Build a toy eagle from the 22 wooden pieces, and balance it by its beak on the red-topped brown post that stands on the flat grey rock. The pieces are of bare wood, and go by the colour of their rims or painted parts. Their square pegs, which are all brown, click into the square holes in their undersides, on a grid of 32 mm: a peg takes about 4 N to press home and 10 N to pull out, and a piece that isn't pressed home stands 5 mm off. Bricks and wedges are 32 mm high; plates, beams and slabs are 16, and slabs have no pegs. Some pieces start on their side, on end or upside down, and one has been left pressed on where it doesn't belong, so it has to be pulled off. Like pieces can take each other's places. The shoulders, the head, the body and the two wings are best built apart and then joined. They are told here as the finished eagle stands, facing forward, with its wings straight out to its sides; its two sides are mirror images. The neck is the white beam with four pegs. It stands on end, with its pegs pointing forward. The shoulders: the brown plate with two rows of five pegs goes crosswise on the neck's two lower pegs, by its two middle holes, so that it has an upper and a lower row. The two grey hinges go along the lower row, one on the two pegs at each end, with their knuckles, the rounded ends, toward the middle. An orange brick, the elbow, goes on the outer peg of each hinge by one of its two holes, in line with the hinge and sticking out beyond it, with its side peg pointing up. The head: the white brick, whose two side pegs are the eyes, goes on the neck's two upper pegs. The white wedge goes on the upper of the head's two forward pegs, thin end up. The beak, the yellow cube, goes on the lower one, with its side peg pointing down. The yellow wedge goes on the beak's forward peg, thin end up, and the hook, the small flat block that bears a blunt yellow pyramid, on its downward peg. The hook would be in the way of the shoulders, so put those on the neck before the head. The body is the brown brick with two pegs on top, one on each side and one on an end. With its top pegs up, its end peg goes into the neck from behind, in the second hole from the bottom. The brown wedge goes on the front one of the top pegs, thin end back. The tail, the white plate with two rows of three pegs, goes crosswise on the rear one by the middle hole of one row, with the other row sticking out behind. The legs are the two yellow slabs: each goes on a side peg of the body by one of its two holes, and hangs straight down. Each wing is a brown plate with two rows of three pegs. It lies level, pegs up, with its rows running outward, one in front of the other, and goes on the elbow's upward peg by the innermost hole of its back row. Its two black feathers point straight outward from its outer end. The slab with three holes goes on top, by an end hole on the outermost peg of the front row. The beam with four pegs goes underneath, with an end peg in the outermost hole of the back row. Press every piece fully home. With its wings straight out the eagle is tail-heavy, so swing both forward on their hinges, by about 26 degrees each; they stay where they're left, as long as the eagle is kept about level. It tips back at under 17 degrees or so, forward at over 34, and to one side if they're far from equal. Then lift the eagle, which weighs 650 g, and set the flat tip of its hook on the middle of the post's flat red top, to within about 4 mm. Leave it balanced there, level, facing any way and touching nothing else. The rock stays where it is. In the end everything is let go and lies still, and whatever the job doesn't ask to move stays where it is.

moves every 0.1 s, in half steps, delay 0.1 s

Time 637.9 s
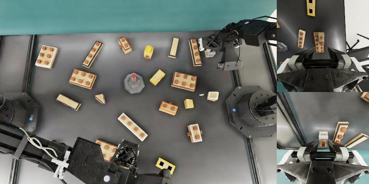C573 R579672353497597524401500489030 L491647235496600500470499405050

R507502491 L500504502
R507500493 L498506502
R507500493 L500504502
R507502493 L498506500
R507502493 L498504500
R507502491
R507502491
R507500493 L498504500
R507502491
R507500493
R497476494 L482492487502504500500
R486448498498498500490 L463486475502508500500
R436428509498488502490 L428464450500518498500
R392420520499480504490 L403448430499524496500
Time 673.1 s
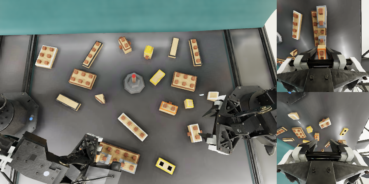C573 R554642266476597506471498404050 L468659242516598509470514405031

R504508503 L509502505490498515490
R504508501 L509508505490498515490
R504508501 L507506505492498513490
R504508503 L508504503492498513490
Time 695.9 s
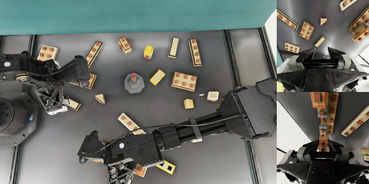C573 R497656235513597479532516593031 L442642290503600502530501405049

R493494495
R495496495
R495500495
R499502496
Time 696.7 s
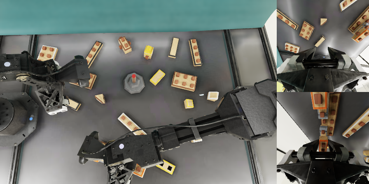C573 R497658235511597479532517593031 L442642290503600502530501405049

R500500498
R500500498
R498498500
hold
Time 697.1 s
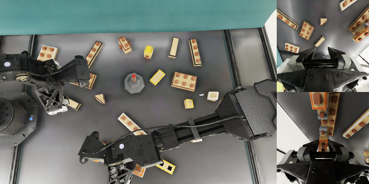C573 R497659235511597479532517593031 L442642290503600502530501405049

R500500500
R500502500
R500500500
R500498500
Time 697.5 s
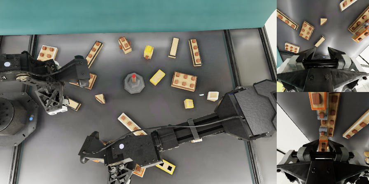C573 R497660235511597479533517593031 L442642290503600502530501405049

R500498498
R500500500500500500490
hold
R500494500
R502496502
R500494502
R500492502
R500490502
R497488504
R498486502
R498488502
R496488501
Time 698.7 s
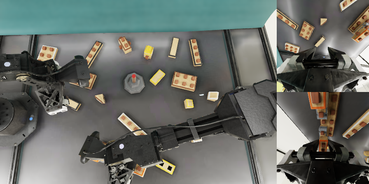C573 R497660235512597479533516593031 L442642290503600502530501405049

R494486501
R494488503
R489490492498498502490
R486496484496496501490
R488500482
R490498485
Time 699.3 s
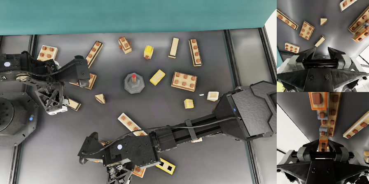C573 R496660234513597478532516593031 L442642290503600502530501405049

R496498483
R498496484
R502498486
R508498487
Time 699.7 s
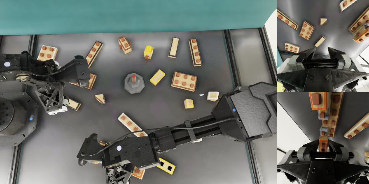C573 R496659233513597478532517593031 L442642290503600502530501405049

R508496485
R510494485500496500490
R510492485
R510490485502496502490
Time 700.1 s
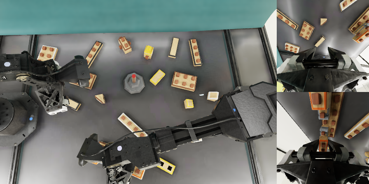C573 R496659233512597478532517593031 L442642290503600502530501405049

R508490483505496505490
R504490488511496508490
R504488488513496510490
R506490489515496510490
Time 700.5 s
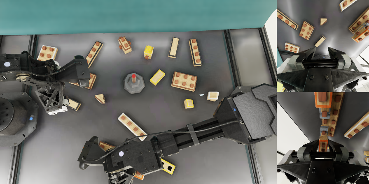C573 R497659232511598484530512595031 L442642290503600502530501405049

R506490487517496510490
R506490489517496510490
R505492491515496510490
R503488492513498510490
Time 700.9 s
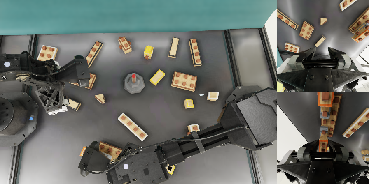C573 R497659232506600493529505596031 L442642290503600502530501405049

R503490492511498510490
R502488498509500507490
R500490500505500505490
R497488504
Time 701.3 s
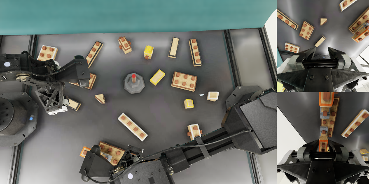C573 R497659232502600499529500596031 L442642290503600502530501405049

R498488502
R500486502
R500486502
R498484502
R500500500500500500490
R500500500
hold
R497498504
hold
hold
R495496503
R498496502
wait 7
R500502500
R500504500
R502512502
R504516503
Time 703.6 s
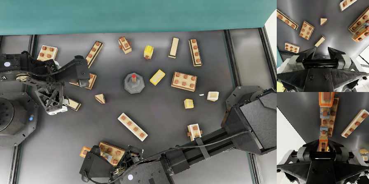C573 R497659232502600500529500596031 L442642290503600502530501405049

R504516501502500498490
R500500500500500500490
R500500500
hold
hold
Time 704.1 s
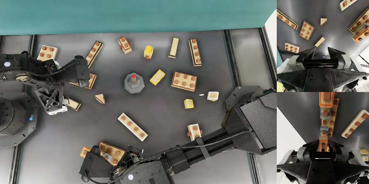C573 R497659232502600499529500596031 L442642290503600502530501405049

R513472496509500505490
R524444489521500509490
R533418480530500518490
R538398473533498525490
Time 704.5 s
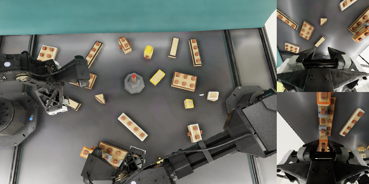C573 R500656231500599511530489595031 L442642290503600502530501405049

R523420479521496521490
R511450491509498511490
R489482507503502506490
R477494509499502506490
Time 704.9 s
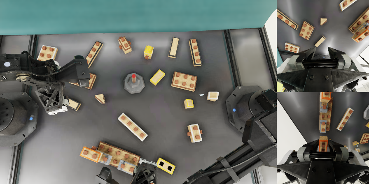C573 R504648228493598520528482594031 L442642290503600502530501405049

R474504511499502506490
R480518515
R484516512
R490518515
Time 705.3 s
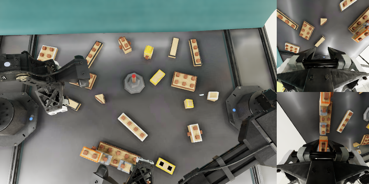C573 R501650229491598520530484594031 L442642290503600502530501405049

R494516513
R498516512
R496508512
R499504510
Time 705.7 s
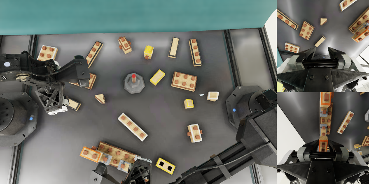C573 R499652229491598519530484594031 L442642290503600502530501405049

R499502510
R496500512
R499502510
R499500510
R499500508
R499502510
R499502510
R499502510
R499500510
R501500510
R499500510
R499502510
R499500510
R500502512
R499502510
R499500508
R499498510
R499500510
R499500510
R499500510
R499500508
R499500510
R499500510
R497504510
R494512511502502500490
R493514509
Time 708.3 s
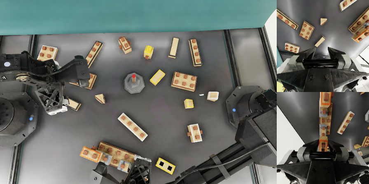C573 R499653230491598520530484594031 L442642290503600502530501405049

R493518509502504498490
R493516507
R493510507502504500490
R491506507
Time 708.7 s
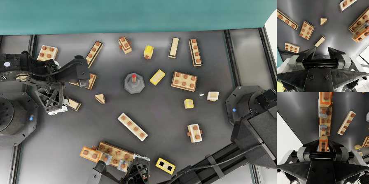C573 R499657231493597521530482593031 L442642290503600502530501405049

R491504505
R491504505
R494502503
R495502503
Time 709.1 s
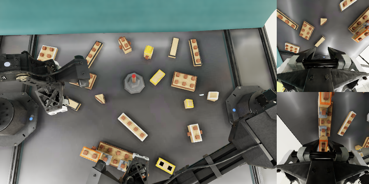C573 R498658231493597522531482593031 L442642290503600502530501405050

R497506504
R497506504
R497506504
R499508504
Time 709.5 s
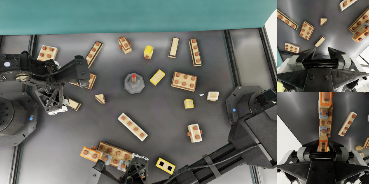C573 R498659231492597521531482593031 L442642290503600502530501405050

R501506506
R501506506
R501508506
R500500500500500500490
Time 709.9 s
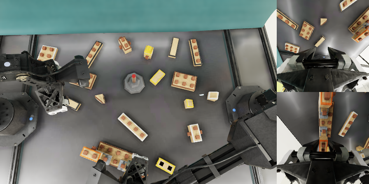C573 R498659231492597521531482593031 L442642290503600502530501405050

hold
R499502504
hold
R501500510500502500490
R502502516502504500490
R501500522
R501500524
R498498528502506498490
R496498530502506498490
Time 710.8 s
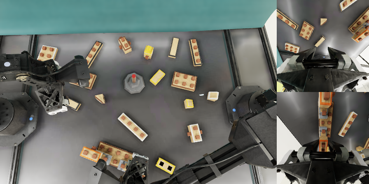C573 R498660232492597521531482593031 L442642290503600502530501405050

R493500519
R492502515
R488500513
R488504515502502502490
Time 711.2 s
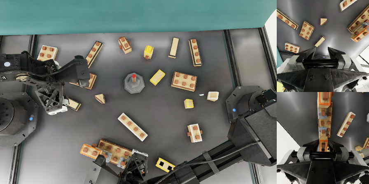C573 R497660233493597522533482593031 L442642290503600502530501405050

R488502513500502502490
R488502515
R492502513494502497490
R490500511488502496490
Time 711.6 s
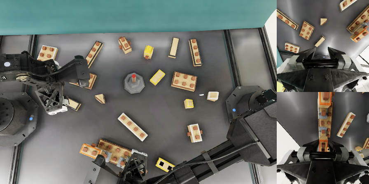C573 R497660234493597521532482593031 L442642290503600502530501405050

R492500513485502494490
R492498513483502494490
R492496513483502494490
R492496513483504494490
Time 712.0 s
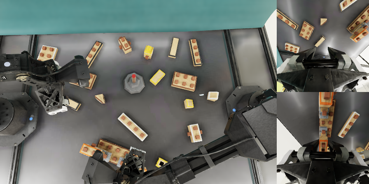C573 R497660234497599513530489595031 L442642290503600502530501405050

R490492511482504496490
R493494509482502496490
R493494505486502498490
R498498500490500499490
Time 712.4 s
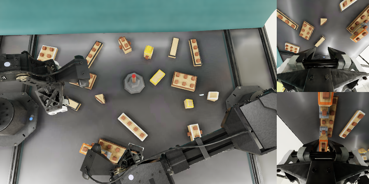C573 R496661235502600502531497595031 L442642290503600502530501405050

R501502496494500499490
R503504492
R503504494
R505502495
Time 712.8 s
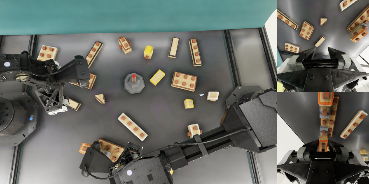C573 R496661234502600500531499595031 L442642290503600502530501405050

R503504496
R505504495
R500500500
R500500500
R503500494
hold
hold
R501496496
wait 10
R501498496
hold
hold
hold
hold
hold
hold
hold
R500502500
R500506500
R500512502
R502518502
R502518502502500498490
R505524505
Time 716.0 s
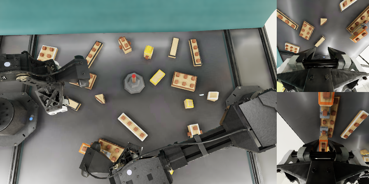C573 R496661234502600499531500595031 L442642290503600502530501405050

R507528505
R507528505503500496490
R508522503507500495490
R508522503511500495490
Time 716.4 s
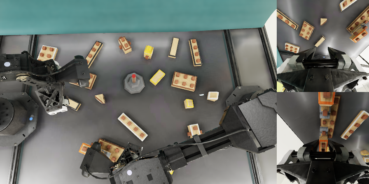C573 R496662234501600500531500595031 L442642290503600502530501405050

R510524503508500499490
R511528506502500500490
R511532510497500495490
R511534510493500491490
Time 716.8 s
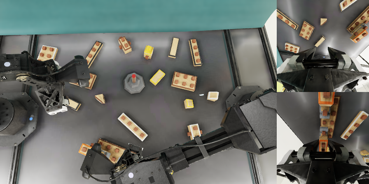C573 R496662234500600501531499595031 L442642290503600502530501405050

R513538510498502486490
R513540510503500480490
R513542508508500485490
R500500500500500500490
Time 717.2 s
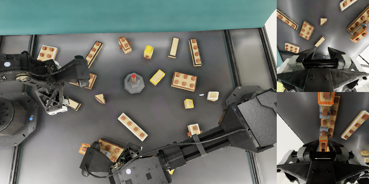C573 R496662234503600499531500595031 L442642290503600502530501405050

R500500500500500500490
R502506498
R500506500
R500508500500500498521
R502508500500500498521
R500504502500500500517
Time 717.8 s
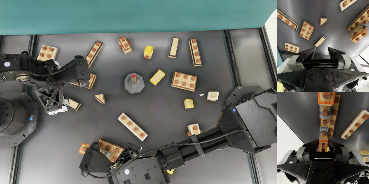C573 R496663233504600499531500595040 L442642290503600502530501405050

hold
R497502504
R499504506
R499502504
R499470504 L493494519500490500500
R497436506 L486490541500480500500
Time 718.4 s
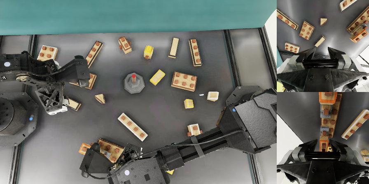C573 R496662233505600499530500595050 L442642291502600502531501405050

R492414545502516502500 L474480575500462500500
R484406585501530506500 L465468596500450498500
R485436627501546508500 L453462607501442496500
R487472658503554510500 L443462605503440496500
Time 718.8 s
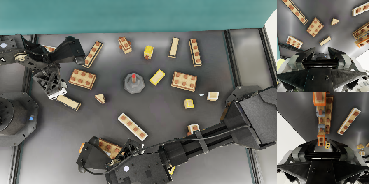C573 R496651241505600499541499591050 L435640305500600501555501417050

R503516656503552506500 L441464591503446496500
R513538639503548505500 L443468575503454496500
R509554596501532504500 L460486553503468496500
R500564561502516502500 L473504535505480497500
